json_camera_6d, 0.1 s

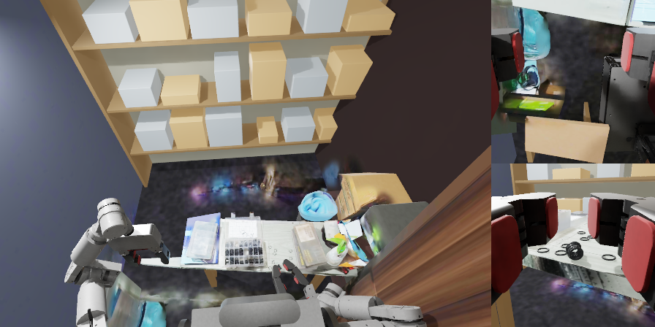R 162 480 1183, -44 -73 52, 90 -34 29, 47. L -416 428 1116, 1 66 76, 100 -3 1, 106. Camera 1266, -2 -65 -76
{"right": {"position": [0.162, 0.480, 1.183], "rotation": [0.034, -0.589, -0.807, 0.895, -0.341, 0.287], "gripper": 0.047}, "left": {"position": [-0.416, 0.428, 1.116], "rotation": [-0.031, -0.755, 0.655, 0.999, -0.033, 0.009], "gripper": 0.106}}

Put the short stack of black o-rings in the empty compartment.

{"right": {"position": [0.163, 0.483, 1.188], "rotation": [0.011, -0.619, -0.786, 0.896, -0.343, 0.283], "gripper": 0.050}, "left": {"position": [-0.416, 0.428, 1.116], "rotation": [-0.029, -0.755, 0.656, 0.999, -0.032, 0.008], "gripper": 0.106}}
